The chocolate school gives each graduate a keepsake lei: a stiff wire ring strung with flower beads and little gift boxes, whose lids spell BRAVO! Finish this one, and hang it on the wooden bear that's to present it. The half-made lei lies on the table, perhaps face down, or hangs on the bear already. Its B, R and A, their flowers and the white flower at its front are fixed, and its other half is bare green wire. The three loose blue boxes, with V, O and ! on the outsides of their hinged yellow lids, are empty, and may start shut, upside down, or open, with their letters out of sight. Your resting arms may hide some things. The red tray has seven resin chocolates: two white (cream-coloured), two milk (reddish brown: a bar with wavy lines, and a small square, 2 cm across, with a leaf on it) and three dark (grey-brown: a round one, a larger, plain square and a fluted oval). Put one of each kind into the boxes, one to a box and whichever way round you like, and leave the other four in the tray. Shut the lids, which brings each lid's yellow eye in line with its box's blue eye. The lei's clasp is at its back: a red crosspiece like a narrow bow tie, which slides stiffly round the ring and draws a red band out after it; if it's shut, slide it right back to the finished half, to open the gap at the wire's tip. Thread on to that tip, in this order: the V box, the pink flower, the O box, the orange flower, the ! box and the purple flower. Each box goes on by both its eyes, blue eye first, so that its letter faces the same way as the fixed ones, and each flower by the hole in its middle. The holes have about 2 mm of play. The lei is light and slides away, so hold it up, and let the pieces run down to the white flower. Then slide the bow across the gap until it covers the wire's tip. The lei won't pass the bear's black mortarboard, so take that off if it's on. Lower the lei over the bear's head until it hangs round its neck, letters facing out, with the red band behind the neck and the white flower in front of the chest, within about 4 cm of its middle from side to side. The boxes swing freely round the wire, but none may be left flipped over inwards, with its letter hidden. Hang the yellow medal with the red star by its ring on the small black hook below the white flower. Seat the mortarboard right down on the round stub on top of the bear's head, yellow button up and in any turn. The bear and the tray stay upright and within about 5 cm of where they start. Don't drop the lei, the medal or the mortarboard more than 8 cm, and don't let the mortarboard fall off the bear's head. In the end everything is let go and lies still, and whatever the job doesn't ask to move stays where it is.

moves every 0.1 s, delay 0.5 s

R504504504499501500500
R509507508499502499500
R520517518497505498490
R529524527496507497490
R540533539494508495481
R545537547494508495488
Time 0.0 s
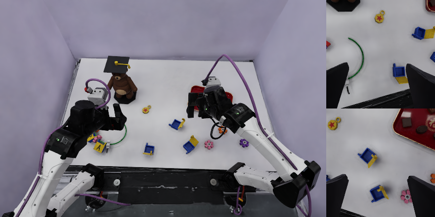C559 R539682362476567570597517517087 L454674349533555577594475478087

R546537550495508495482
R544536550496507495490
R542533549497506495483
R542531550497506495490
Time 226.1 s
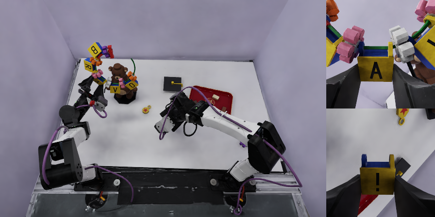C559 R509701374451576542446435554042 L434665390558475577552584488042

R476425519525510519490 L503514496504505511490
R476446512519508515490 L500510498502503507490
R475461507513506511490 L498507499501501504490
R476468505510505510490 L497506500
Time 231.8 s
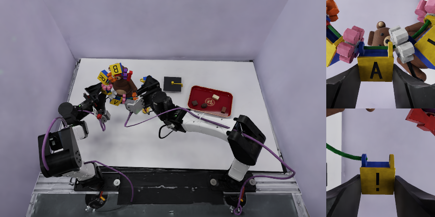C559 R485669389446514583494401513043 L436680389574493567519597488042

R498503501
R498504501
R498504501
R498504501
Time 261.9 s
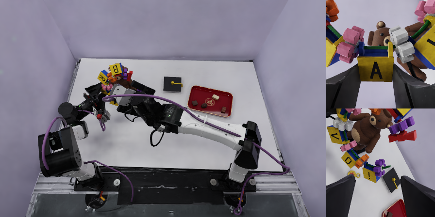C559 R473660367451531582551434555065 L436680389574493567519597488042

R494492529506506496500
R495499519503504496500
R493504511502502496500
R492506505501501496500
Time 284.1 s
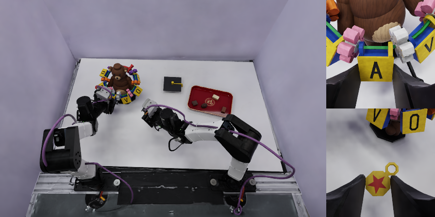C559 R481707373429527565560476576035 L437710395540527587588515455042

L499500500500499500512
L499500500500499500511
L499502499
L500503499
L500503499
L500503499
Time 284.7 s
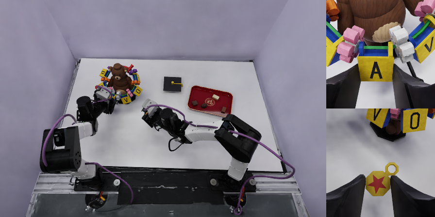C559 R481707372429528564560477576035 L437709395540527588588515455048

L500503499
L500503499
L501502499
L500502497
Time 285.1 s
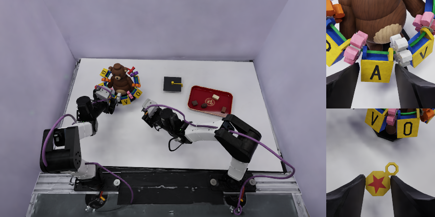C559 R481707372429528564560477576035 L437709395540526588588516455053

L499501495
L497499489
L494496483
L491493476
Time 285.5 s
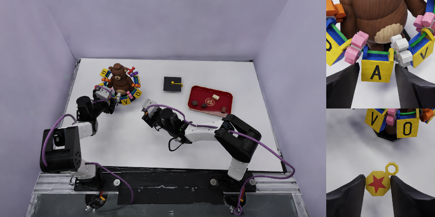C559 R481707372429528564560477576035 L436709395539526588588516456053

L490493471
L487495462495501500500
L485496455491499499500
L480497450483493499500
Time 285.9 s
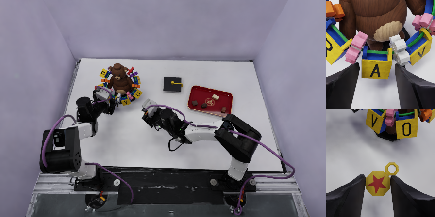C559 R481707372429528564560477576035 L436709394538527588589516457053

L478501447476489498500
L475508445467483496500
L469508445461478495500
L466508444459475494500
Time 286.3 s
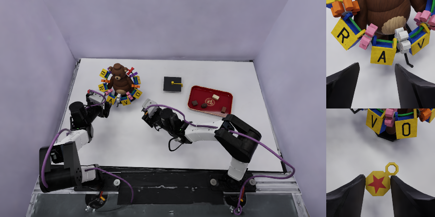C559 R481707372429528564560477576035 L429703385534524591591517462053

L466510440458473494500
L475513447464479494500
L485513455471484495500
L495514469479491495500
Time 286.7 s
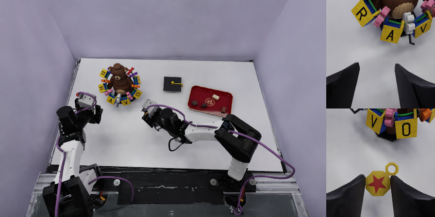C559 R481707372429528564560477576035 L421696373520538591596510475053

L499511479486495496500
L500504488492498497500
L500499493496499499500
L500496496
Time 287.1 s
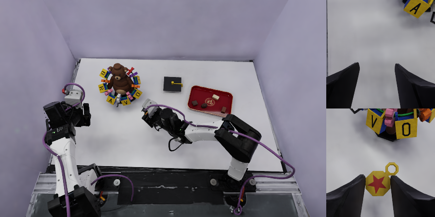C559 R481707372429528564560477576035 L410695361501561579600504496053

L500495497
L500496498
L500498499
hold
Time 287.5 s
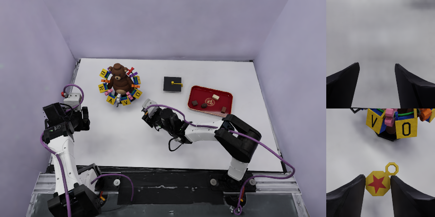C559 R481708372429528564560477577035 L410698356500569572600501500053

hold
hold
hold
L500498501
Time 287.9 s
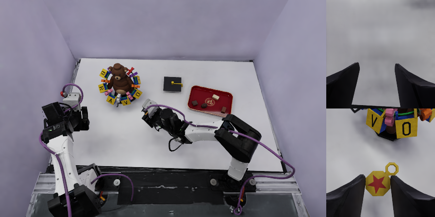C559 R481708372429528564560477577035 L410697356499570572600501500053

R493498501 L500498501
R487497502500499500490 L500498501
R472494504500498500490
R458490506500497500490
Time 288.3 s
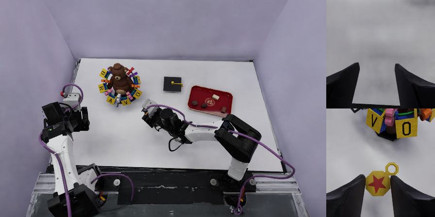C559 R481708372429528564560476577035 L410697355500571571600500500053

R455491506501496500490
R455494505500497499490
R457497506499497498490
R452496508499497498490
R463498506
R463500504
R465503503499498498490
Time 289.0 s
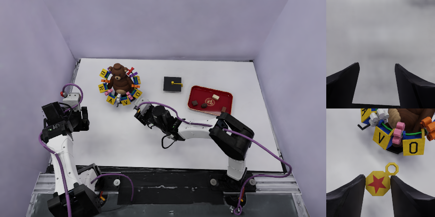C559 R471704374426526562558477578035 L410697355500571571600500500053

R461501505
R466501504
R473506503499499498490
R478509503
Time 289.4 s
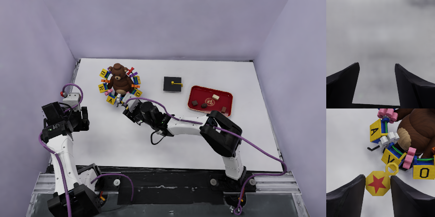C559 R459702376424526560555477580035 L410697355500571571600500500053

R481511503
R486510502
R489509500
R492508500
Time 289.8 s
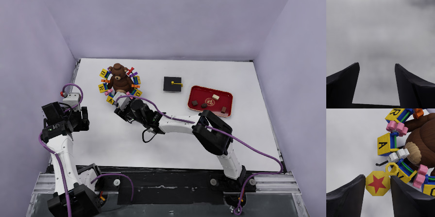C559 R449701377423527558553477581035 L410697355500571571600500500053

R493508501
R493510502
R493510502
R493510502
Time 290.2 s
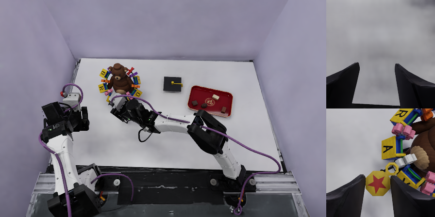C559 R445704378423529557552477582035 L410697355500571571600500500053

R493507502
R494505501
R494504501
R494504501
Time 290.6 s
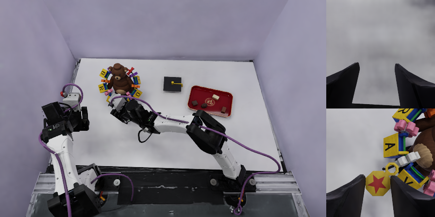C559 R445706378423530557552477582035 L410697355500571571600500500053

R495505501
R495504501
R495504500
R496501500
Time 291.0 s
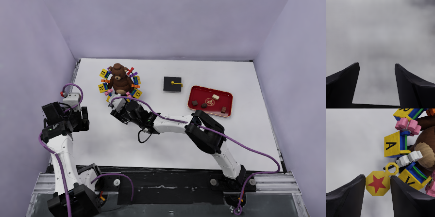C559 R445707378423530557552477582035 L410697356500571571600500500053

R496496501
R497493502
R498492502
R499494502
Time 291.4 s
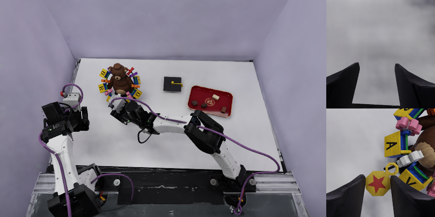C559 R444709378424530557552476582035 L410697356500571571600500500053

R500498501
hold
hold
R499500500
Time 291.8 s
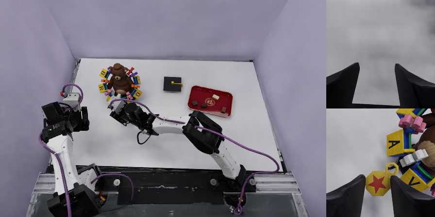C559 R444709378424529557552476582035 L410697356500571571600500500053

R499501499
R498502499
R498504498
R498504498
R498504498
R498504498
